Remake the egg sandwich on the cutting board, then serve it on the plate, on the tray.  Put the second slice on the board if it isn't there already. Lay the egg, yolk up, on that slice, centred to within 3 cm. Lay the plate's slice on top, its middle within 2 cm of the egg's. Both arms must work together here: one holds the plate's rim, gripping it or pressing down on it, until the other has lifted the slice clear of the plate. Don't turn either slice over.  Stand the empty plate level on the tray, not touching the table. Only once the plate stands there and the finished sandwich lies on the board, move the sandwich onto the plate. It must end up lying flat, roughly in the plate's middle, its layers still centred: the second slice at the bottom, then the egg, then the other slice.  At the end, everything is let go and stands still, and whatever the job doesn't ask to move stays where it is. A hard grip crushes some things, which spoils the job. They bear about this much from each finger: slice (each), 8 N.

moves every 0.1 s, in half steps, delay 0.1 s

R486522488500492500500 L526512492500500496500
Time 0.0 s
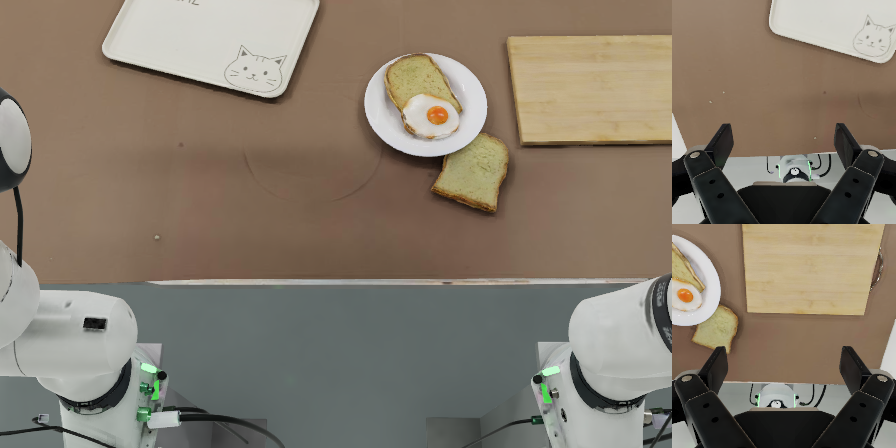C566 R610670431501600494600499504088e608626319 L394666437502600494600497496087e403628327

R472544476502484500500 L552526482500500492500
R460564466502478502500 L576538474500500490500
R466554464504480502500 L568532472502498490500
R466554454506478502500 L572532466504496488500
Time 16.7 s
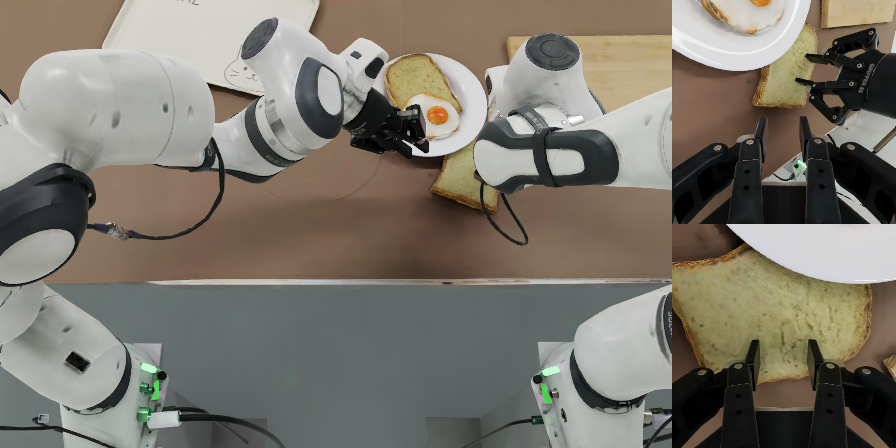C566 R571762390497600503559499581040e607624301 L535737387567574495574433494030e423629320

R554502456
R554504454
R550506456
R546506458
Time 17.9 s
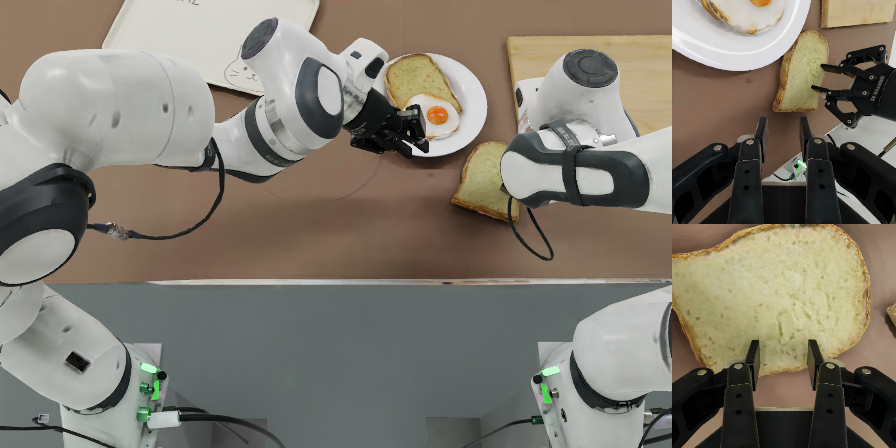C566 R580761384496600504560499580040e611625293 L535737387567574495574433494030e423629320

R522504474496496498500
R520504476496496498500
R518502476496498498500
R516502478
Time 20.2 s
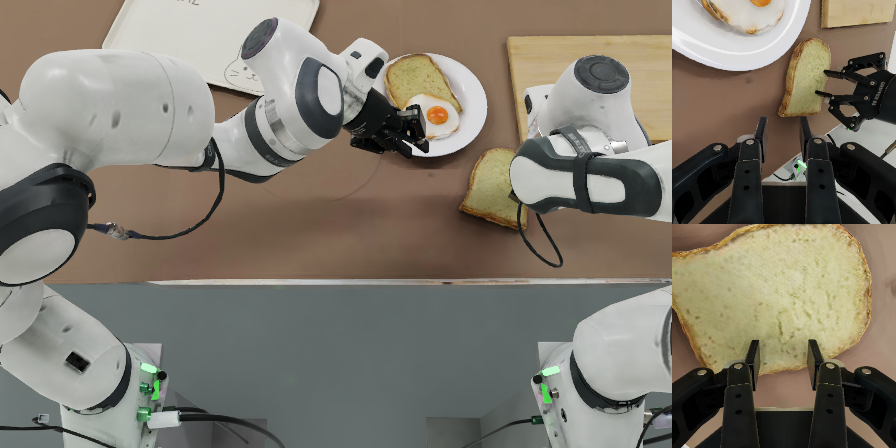C566 R583762381496600503560500580040e613625289 L535737387567574495574433494030e423629320

R514500480
R516500478
R516502476
R518502474
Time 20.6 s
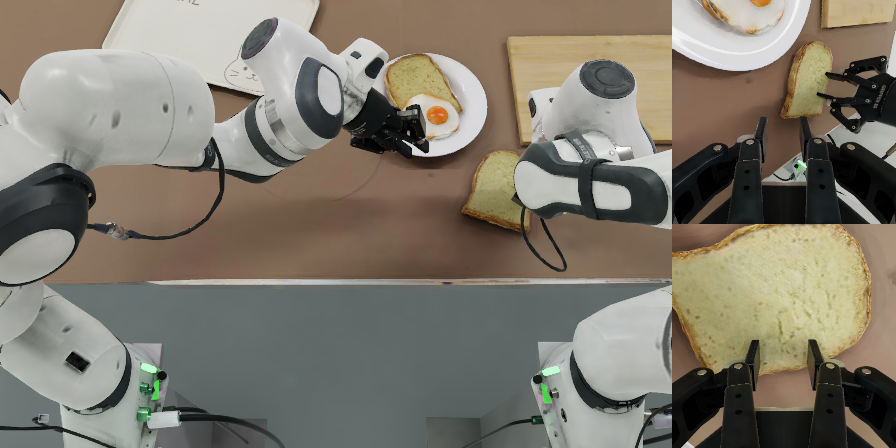C566 R584761379496600504560500580040e614626286 L535737387567574495574433494030e423629320

R516502478
R514504482
R512504484
R510504488
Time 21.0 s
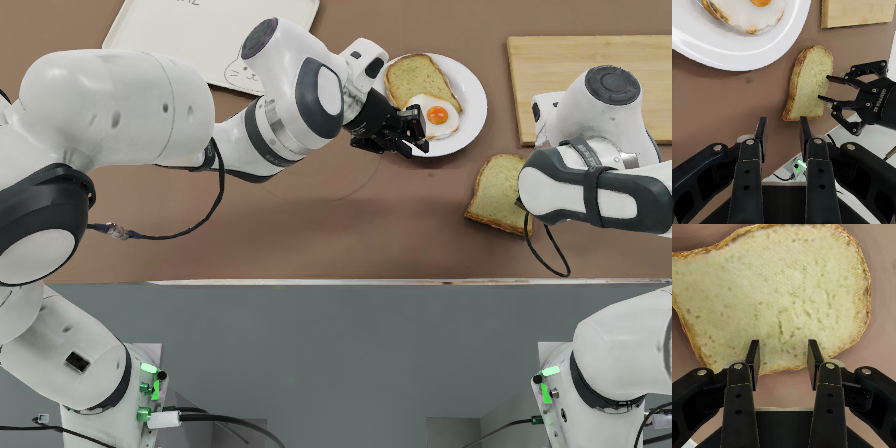C566 R585761378495600504559500580040e615627284 L535737387567574495574433494030e423629320

R510502490
R510502492
R508502492
R508502494
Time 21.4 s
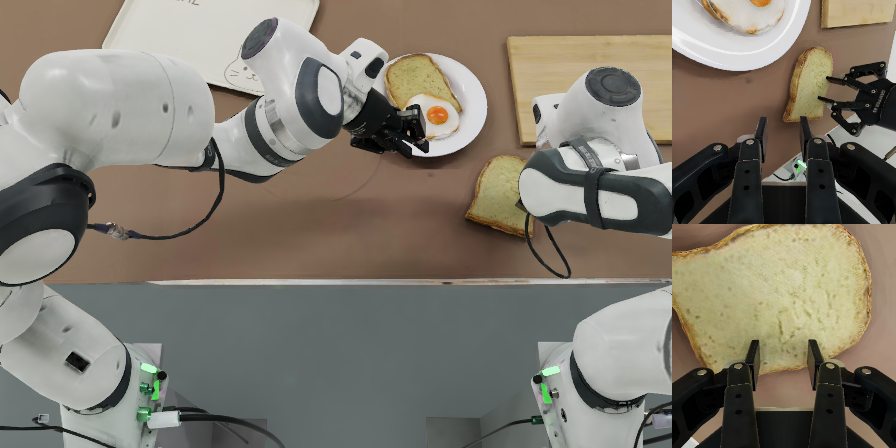C566 R586762377495600503559500580040e615627283 L535737387567574495574433494030e423629320

R506502496
R500500500
R500500500
hold
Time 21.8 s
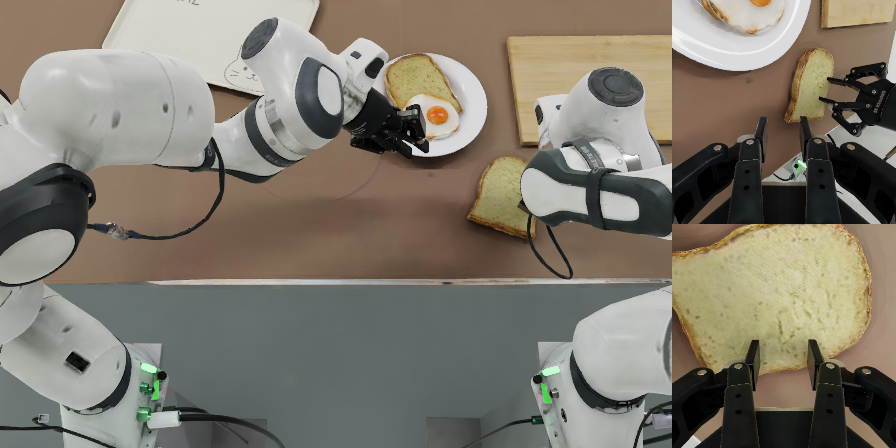C566 R586762376496600503560500580040e615627283 L535737387567574495574433494030e423629320

hold
hold
hold
hold
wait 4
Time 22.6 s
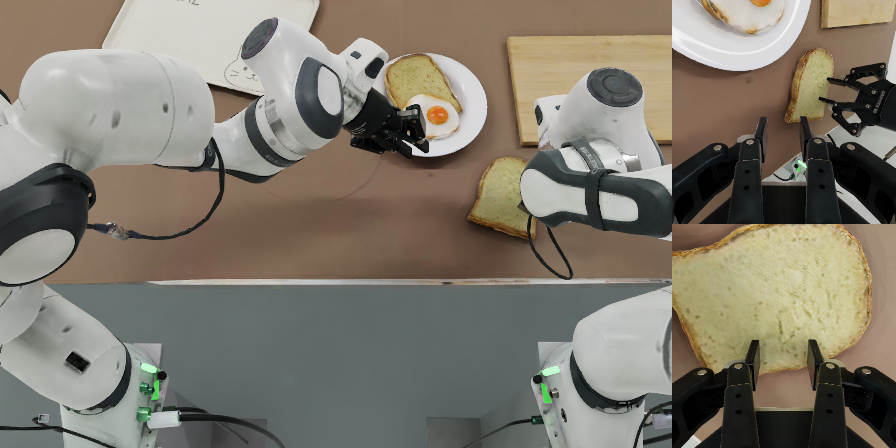C566 R586762376496600503559500580040e615627282 L535737387567574495574433494030e424629320

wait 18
R498484502 L522518490500498500500
R500468502 L544536480
R500466500 L546538480500496500500
R514468494498488496500 L562552478
R526474486496480492500 L568556480500494500500
R530482486498476490500 L560550486
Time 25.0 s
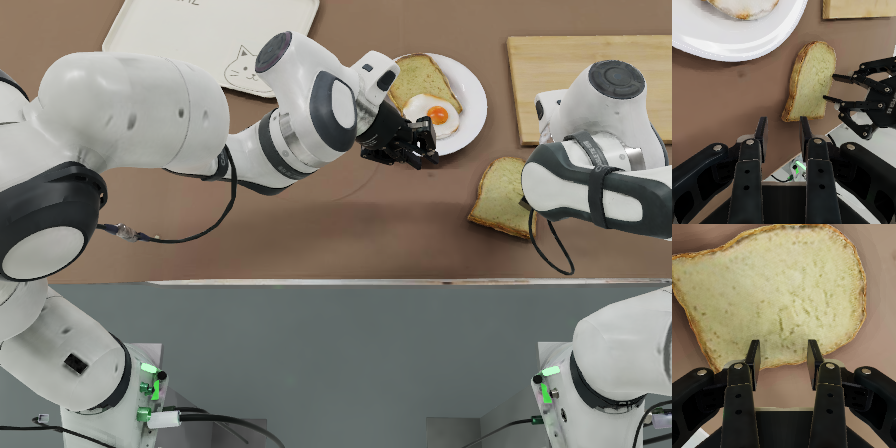C566 R586758376497600501557501582040e615628280 L542741382567574494574433495030e427631323

R542486486496470488523 L544538494
R552490486496466486523 L526524502
R546492488496472488521 L514512508
R544496490496474488507 L510506506
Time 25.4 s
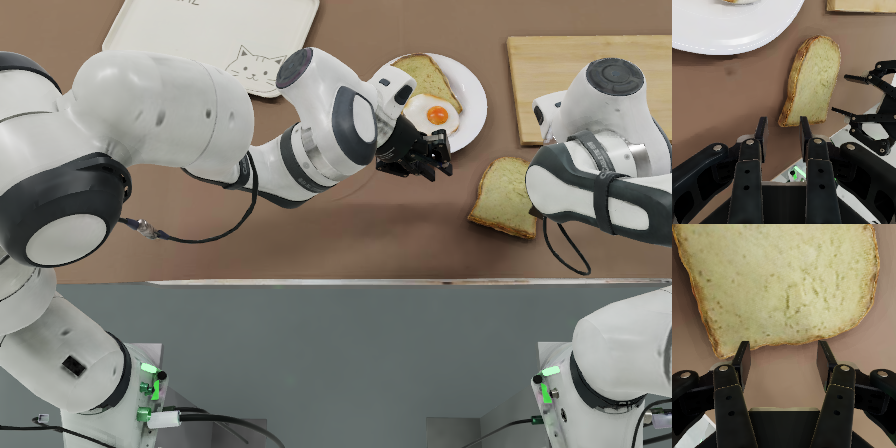C566 R591758373503600498545500589063e616629277 L546745381566575494574433496030e431633326

R542500490496474490500 L508506506
R542502488496474490500 L506506504
R536502490498480492500 L506508502
R528506494500486494500 L506508500
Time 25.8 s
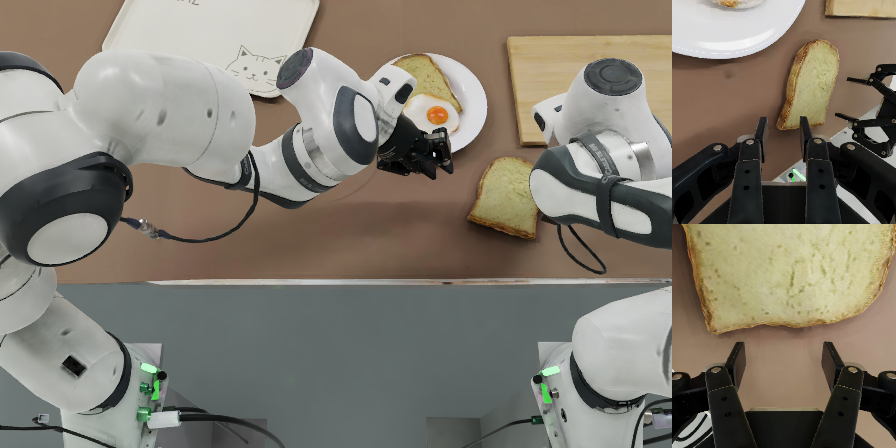C566 R595758372508600497536501593063e615629277 L546745381567574495574433497030e431633326

R522512494500490496500 L504506500
R518518494500492498500 L504504502
R518522496500492498500
R516526498500492498500
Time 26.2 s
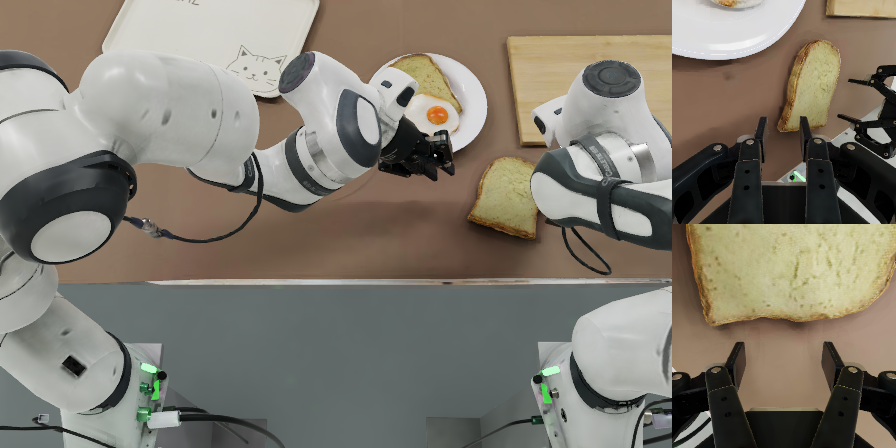C566 R595759371509600496534501594063e615629277 L547746382567574496574433496030e432633327

R516522500500494498500
R516520502500494498500
R514516504
R514516504
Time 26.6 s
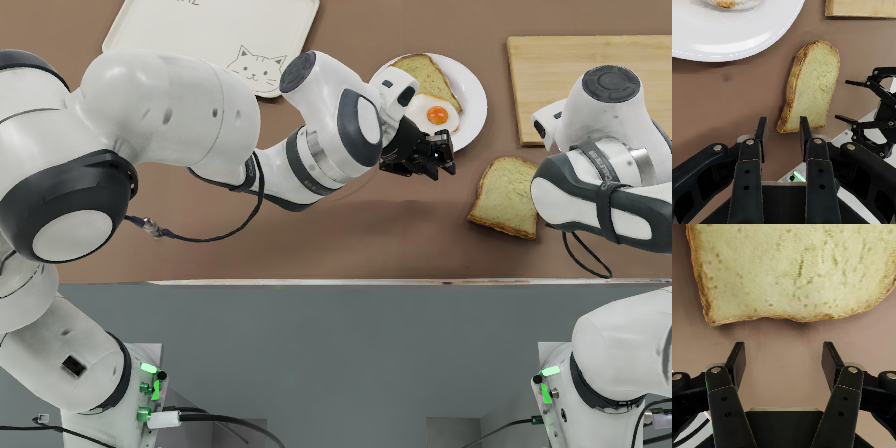C566 R596760371509600497534500594063e615629277 L547746382567574496574433496030e432633327

R514516504
R514516504
R512514502
R508510502
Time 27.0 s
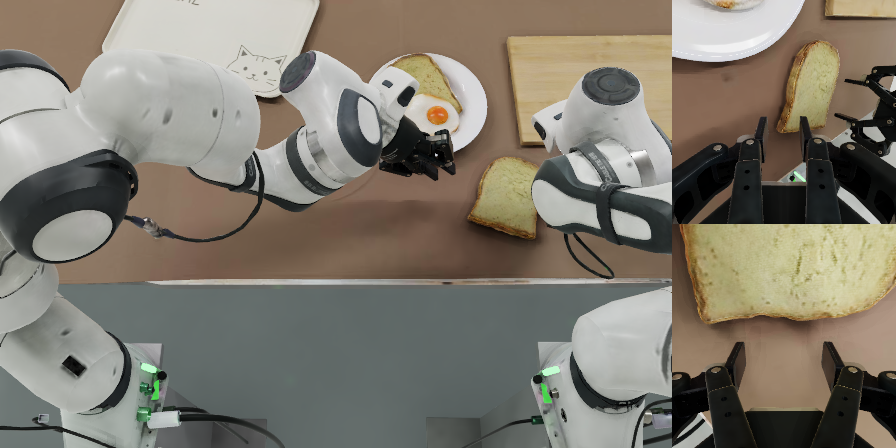C566 R597761371510599497532500595063e615628278 L547746382567574496574433496030e432633327

R504504500
hold
hold
R498496502
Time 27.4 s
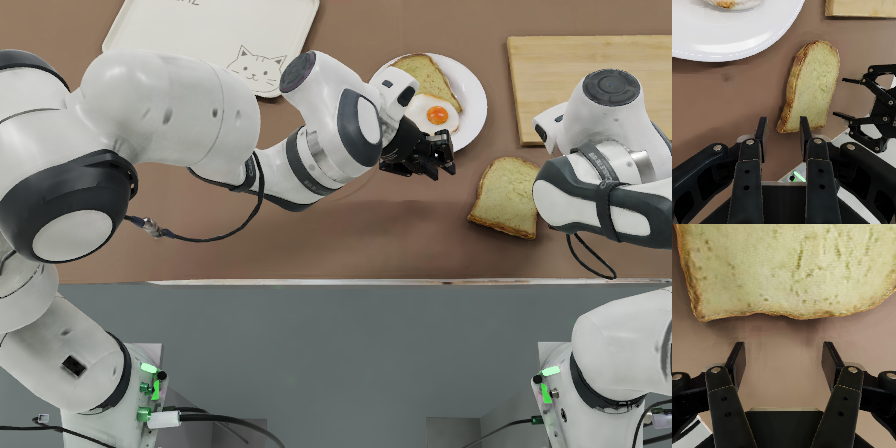C566 R598762371510599497532500595063e614628279 L547746382567574496574433496030e432633327

R498496502
R498496502
R498496502
R498496502
R498496502
R498496502
R498496502
R498496500
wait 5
R500502498
R500506498
R500512498
R500516498
R500520498
R500526498
R500530496
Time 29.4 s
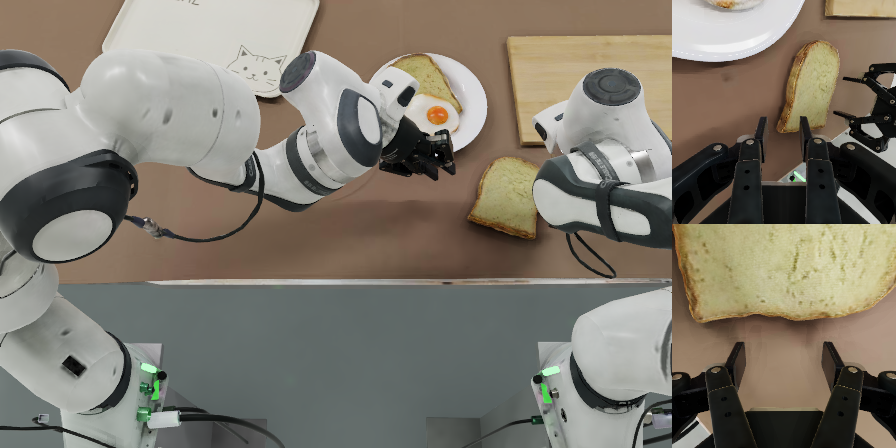C566 R597762372509600497531499595063e614628280 L547746382567574496574433496030e432633327

R500534496
R500536496
R502536496
R502536496
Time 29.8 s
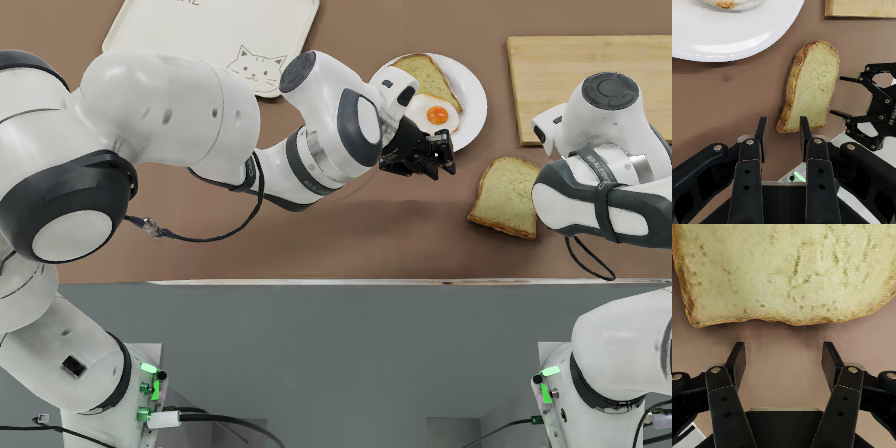C566 R597764372509600498531499595063e614627281 L547746382567574496574433496030e432633327

R502536496
R504536496
R504536496
R504534494
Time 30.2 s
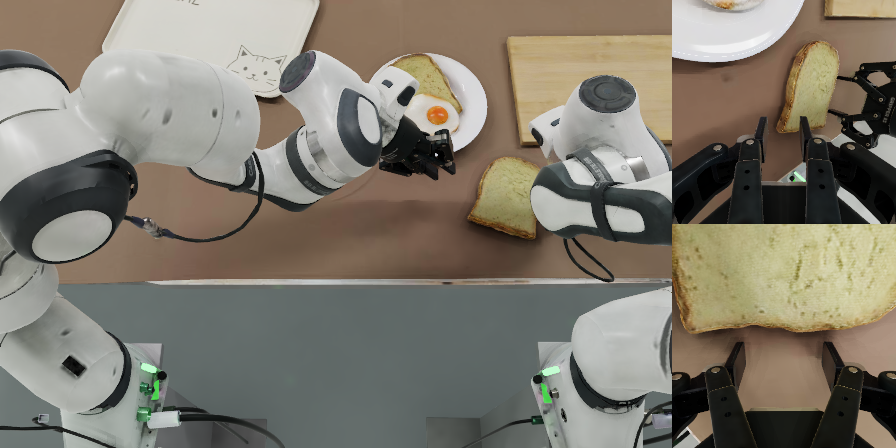C566 R597765372509600498530499595063e614627283 L547746382567574496574433496030e432633327

R500500500500500500500
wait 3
R490496502
R480494504498502500500
R468494510500500504500 L518518504500504500500
R464496512500498508500 L532532510500508500500
R468500510498500510500 L536536512500510500500
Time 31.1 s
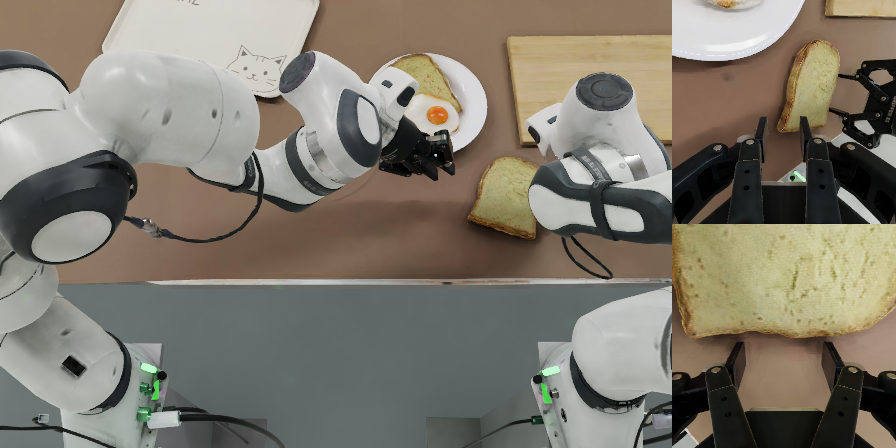C566 R595764374509600499528498596063e614627284 L547747381567574496574433496030e432634328

R472504510498496516500 L544546516500510500500
R476506512500494522500 L548548520500510500500
R478508512500492522500 L546546520500510500500
R480508514500490524500 L544544520502508500500
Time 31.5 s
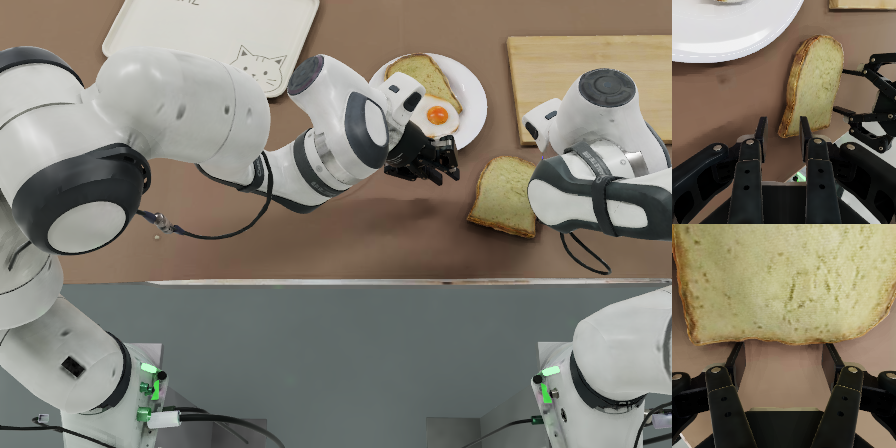C566 R592763376503600501524499597063e616627284 L551751381566574493574433494030e435636331

R480510512500490524500 L538540518502506500500
R480512510500490524500 L534534516
R482512506500494518500 L530528518
R484514506500494518500 L528526518
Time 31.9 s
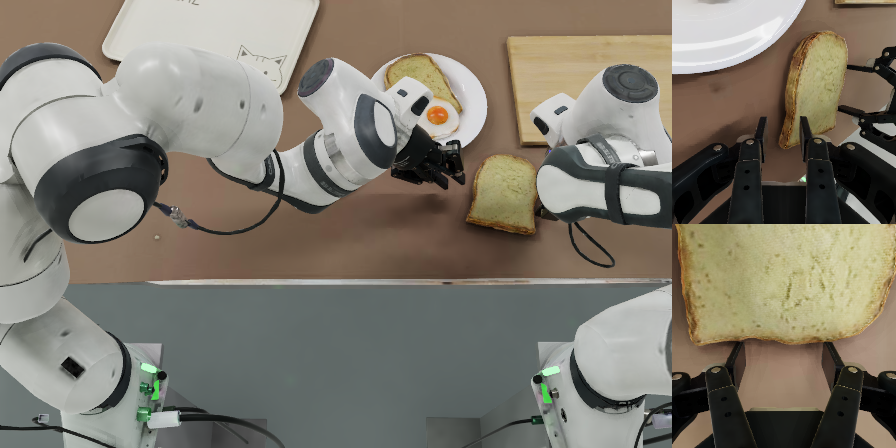C566 R591763378493600502518499598063e619627285 L553755381566574491574433493030e438638334

R484514506500492518500 L528526518
R484514508500490520500 L528530516
R486514506500494518500 L528528516
R488514504500498512500 L526526516
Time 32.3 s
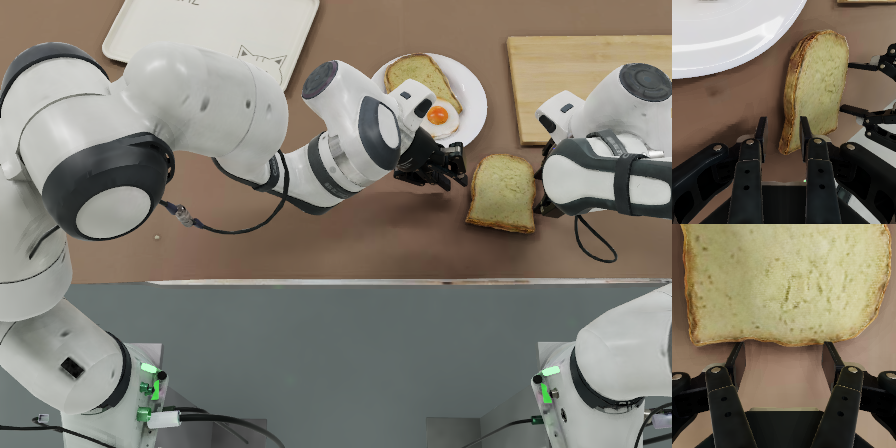C566 R590762379486599503512499599063e622627286 L554756381566574491574433493030e439639335

R492516502498500508500 L524520518
R492516500 L522516518
R494516498 L520514518
R494516498 L518514516
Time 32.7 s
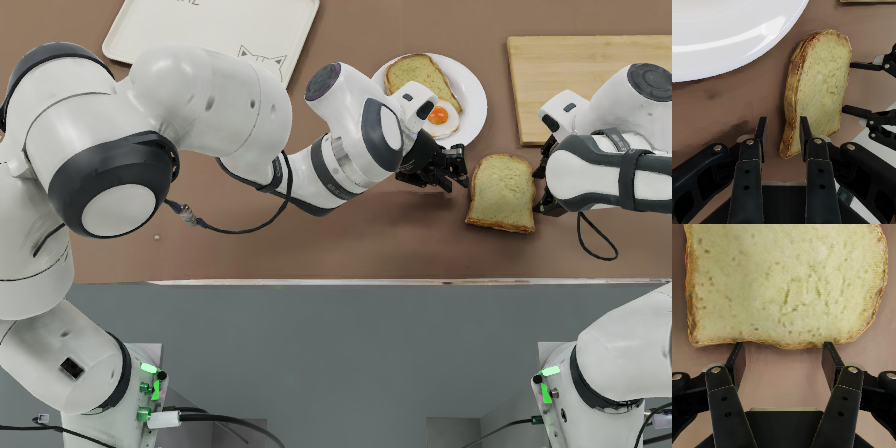C566 R589762379484599503511499599063e623627287 L555757381566574491574433492030e440640336

R496516498 L516514514
R498514498 L514512510
R500510498 L508508504
R500506498 L504502500
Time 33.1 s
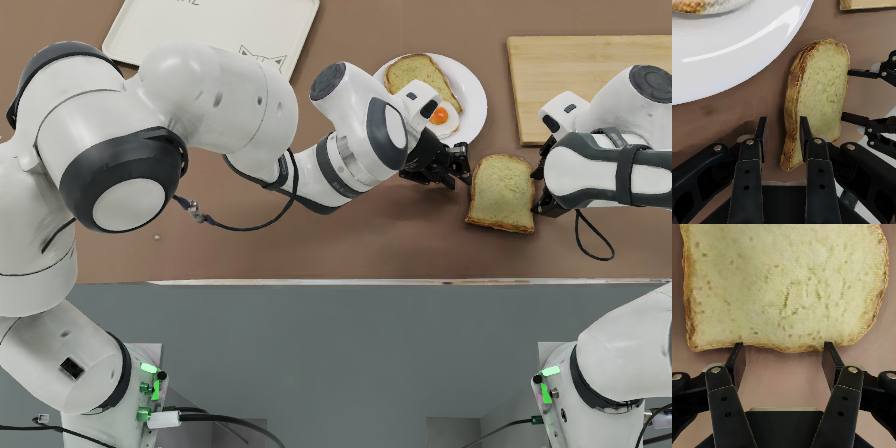C566 R589763379482598503512500599063e622627288 L557759384566575492574433491030e441642338

R500506498 L500496496
R500506498 L498494496
R500506498 L496494498
R500506498 L494494498
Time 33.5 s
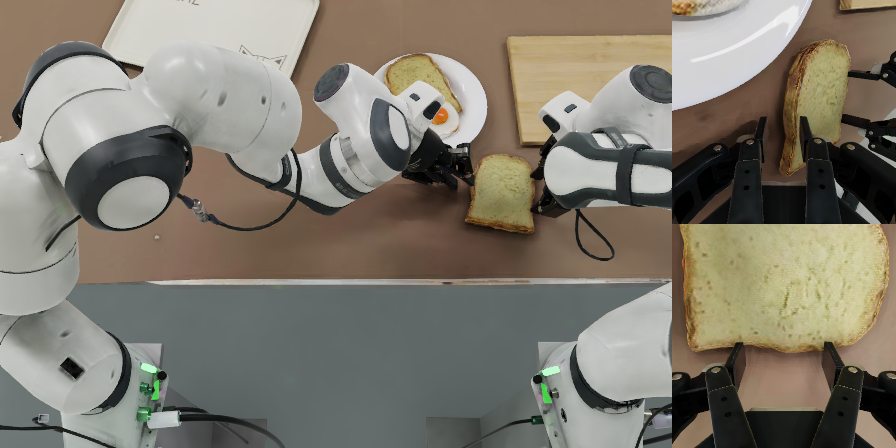C566 R589763380482598503512500599063e622627288 L558759383566574492574433491030e442643338

R500506498 L494494500
R500506498 L494494500
R500506498 L494494500
R500506498 L494496498
R500506498 L494496498
R500506498 L494498496
R500506498 L494500494
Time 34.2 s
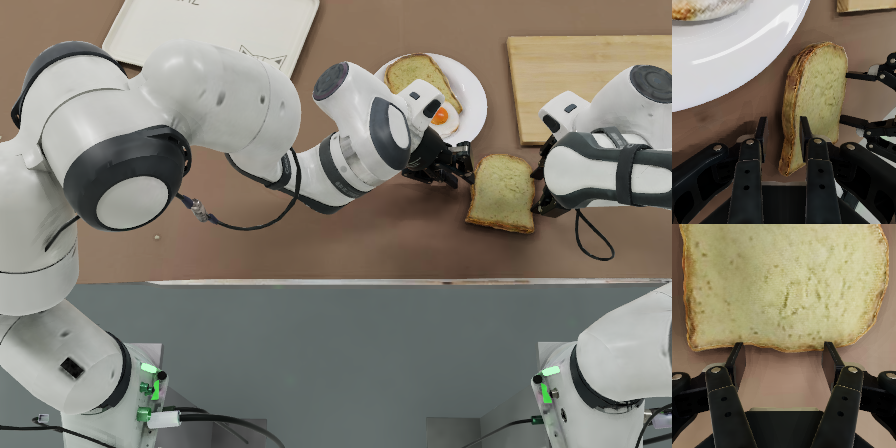C566 R589763380482598503512500599063e622627288 L558759384566574492574433491030e442643338

R500506498 L494502494
R500506498 L494502494
R500506498 L496500496
R500506498
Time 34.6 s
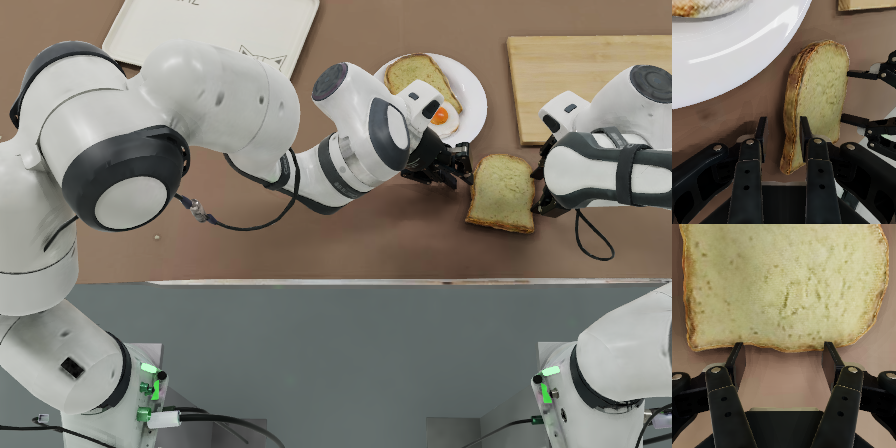C566 R589763380482598503512499599063e622627288 L557759383566575492574433491030e441642338

R500506498
R500506498
R500506498
R500506498
R502500498
R504494496
R514494496
R524494494
R530496494
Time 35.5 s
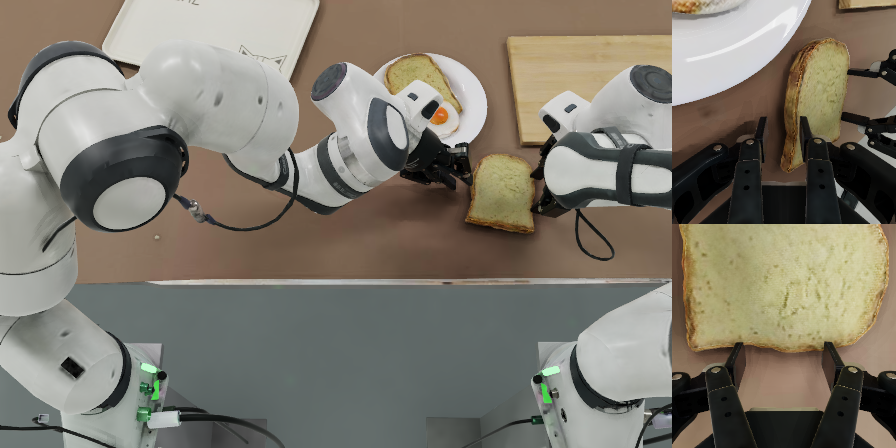C566 R589763380482598503512499599063e623627288 L557759383566575492574433491030e441642338

R538498492
R534504492
R528510492
R520508492
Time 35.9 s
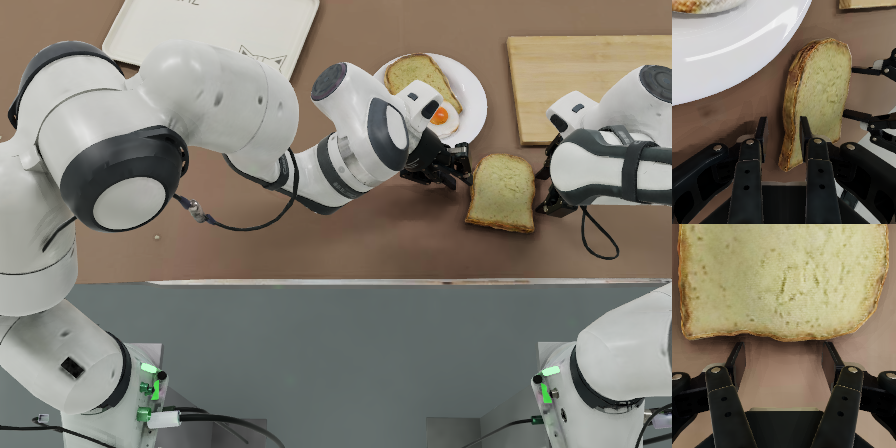C566 R592764379481598502512500599063e623627288 L557759383566575492574433491030e441642338

R516506494
R508502496
R504500498
R498500500
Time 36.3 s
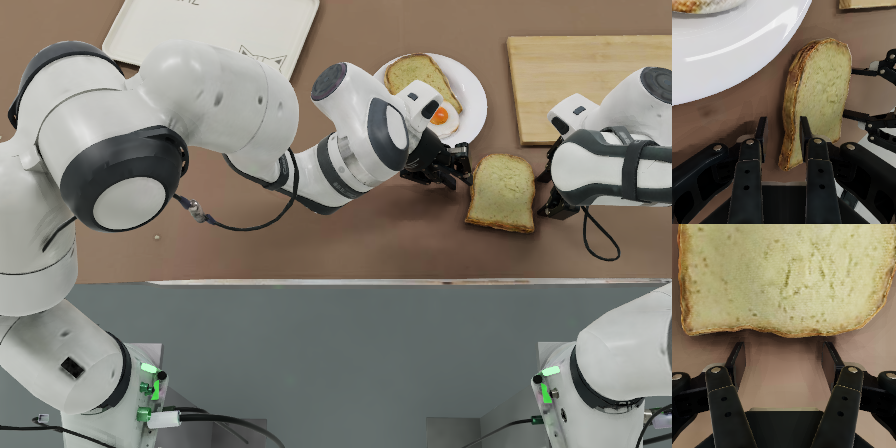C566 R592765379481598501512501599063e623627289 L557759383566575492574433491030e441642338

R494498500
R488498500
R486498500
R484498502
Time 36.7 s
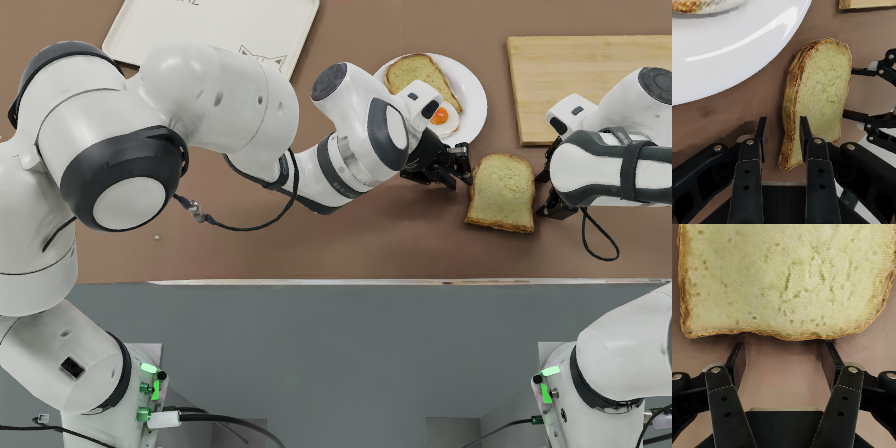C566 R591765379481598501511501599063e623626290 L557759383566575492574433491030e441642338

R482498502
R486498502
R490498500
R494498500500506498500
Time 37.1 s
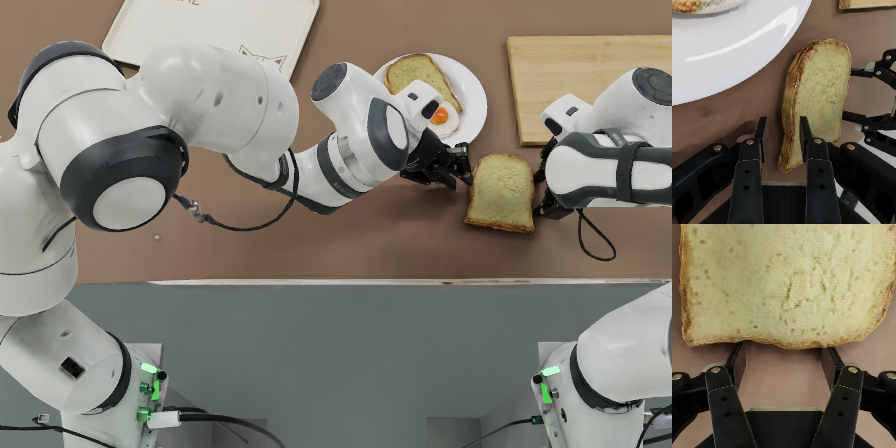C566 R590765379481598502510500600063e622626290 L557759383566575492574433491030e441642338

R494498500500506498500
R494498500500506498500
R494498500
R496498500
hold
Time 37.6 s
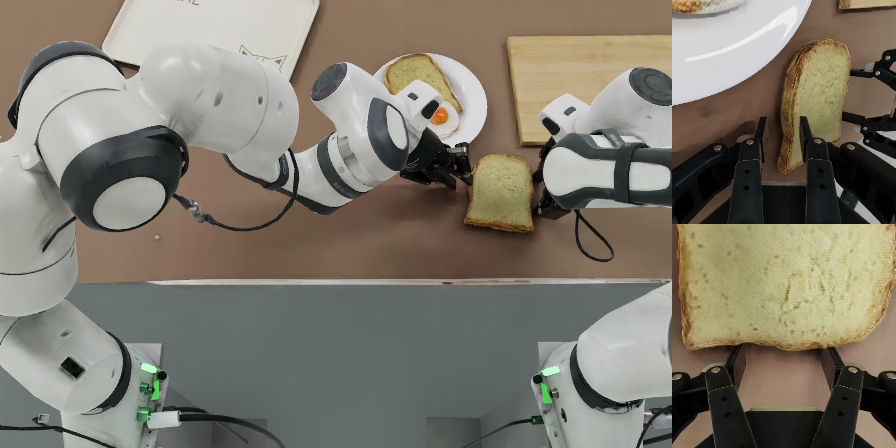C566 R589765379482598502512500599063e622626290 L557759383566575492574433491030e441642338

hold
hold
hold
hold
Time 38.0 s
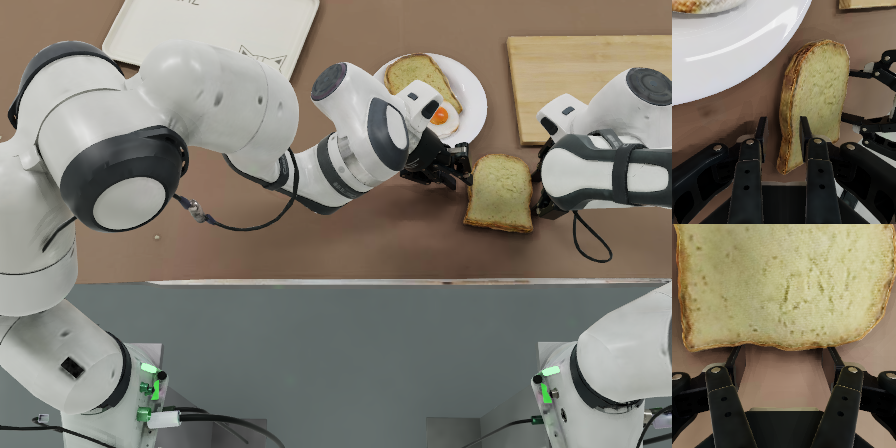C566 R589765379482598502513500599063e622626290 L557759383566574492574433491030e441642338

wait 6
L500506500
L500510500
L500516500
L500520500
L500524500
L500528500
L500530500
L502532502
L502532504
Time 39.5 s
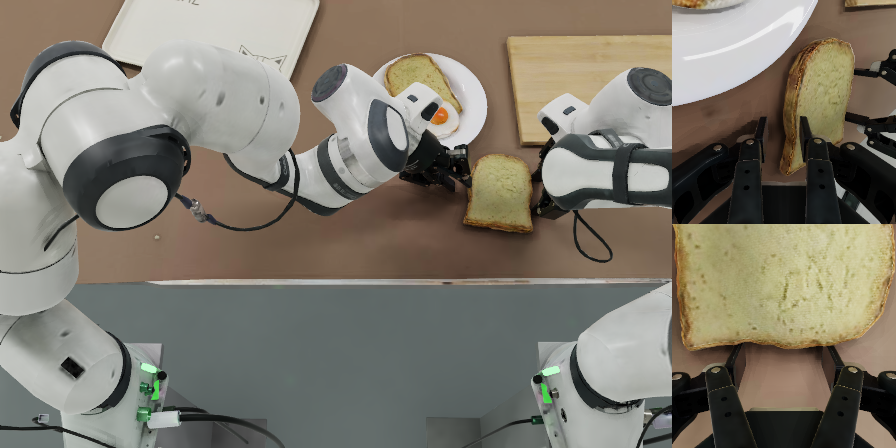C566 R589765379482598502513500599063e622626290 L557761383566575491574434492030e441643338

L504532504
L504532504
L504532504
L500500500500500500500
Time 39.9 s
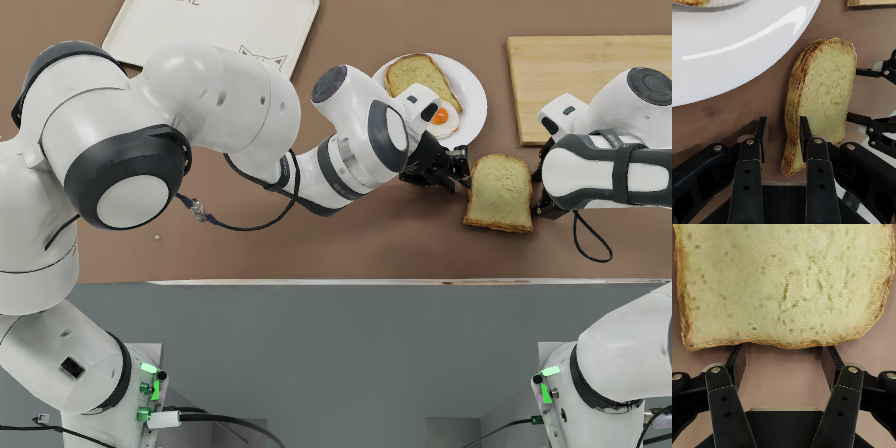C566 R589765379482598502513500599063e622626290 L557761383566575491574434492030e442643339

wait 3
L504496500
L510492498
L518494498
L524496496
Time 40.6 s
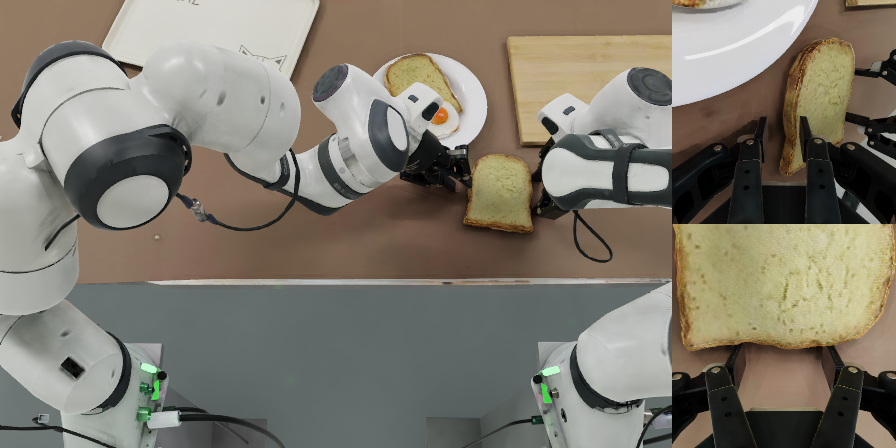C566 R589765379482598502513500599063e622626290 L557760383566575491574434492030e442643338

L526500496
L526504498
L522508500502500500500
L524512504
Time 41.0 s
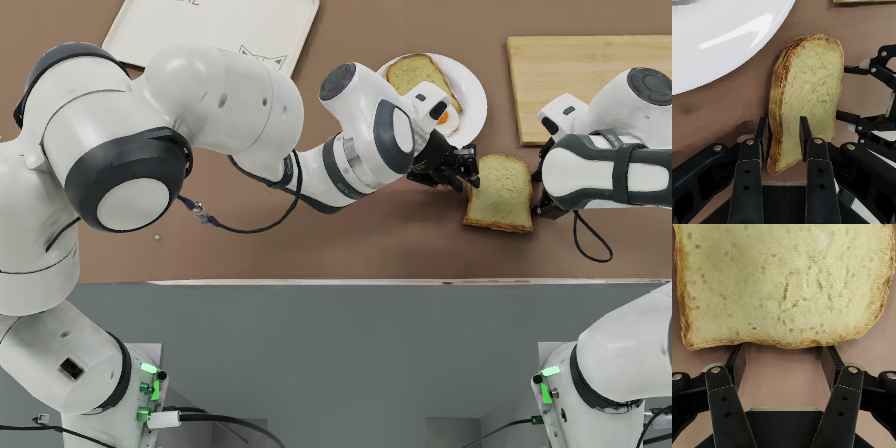C566 R589765379482598502513500599063e622626290 L560758381566574490574433492030e442643338

L524516506
L524516506
L520518508
L516518508
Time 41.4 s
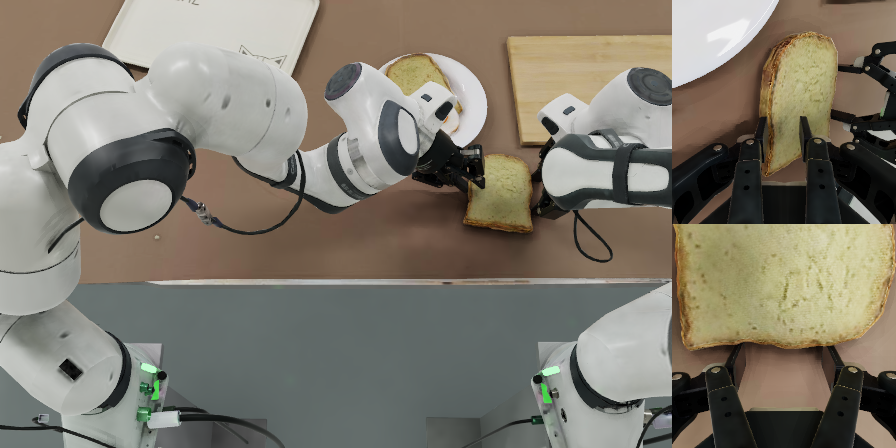C566 R589765379482598502512500599063e622626290 L562758381566574490574433491030e443643338

L512518508
L510516508
L508516508
L508514508
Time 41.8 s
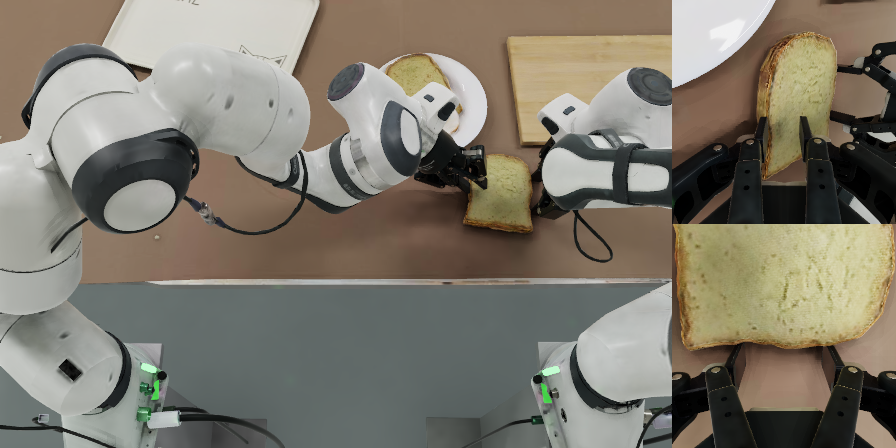C566 R589765379482598502512500599063e622626290 L563758381566574490574433491030e444644338

L506512506
L504506504
hold
hold
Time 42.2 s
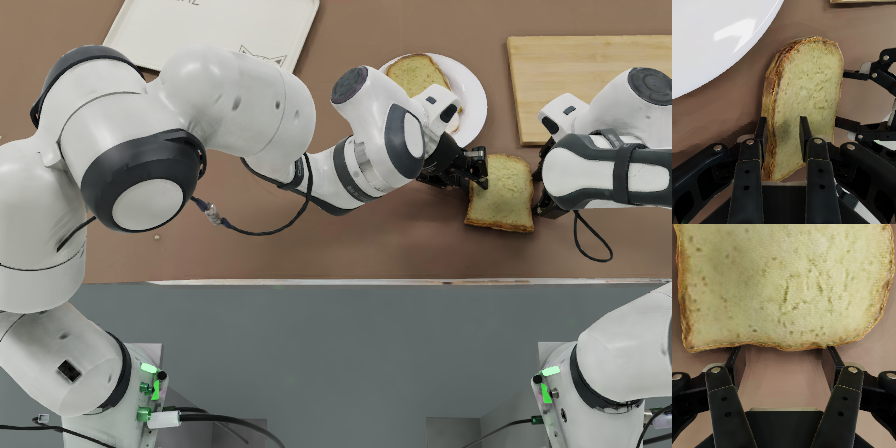C566 R589765379482598502513500599063e622626290 L564760382566575491574434492030e445645339

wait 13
L502498498
L504498498
L504498498
L504500498
L504500498
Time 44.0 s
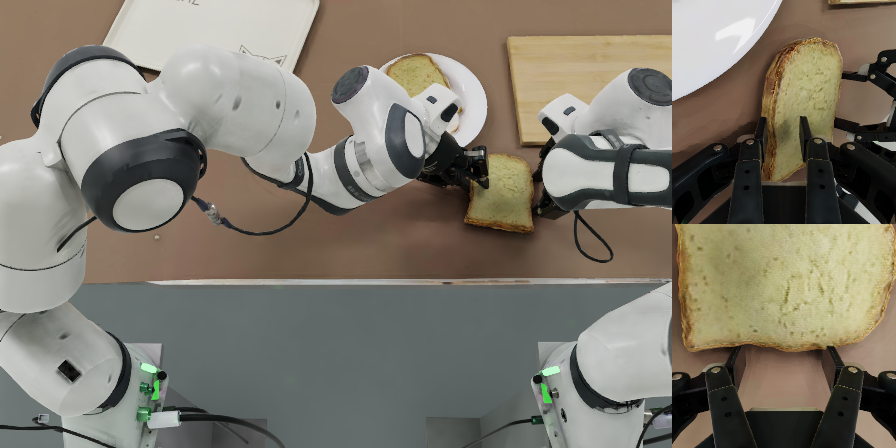C566 R589765379482598502512500599063e622626290 L564760382566575491574434491031e445645339

L504500498
L504500498
L504500498
L504500498
L504500498
L504500498
L504500500
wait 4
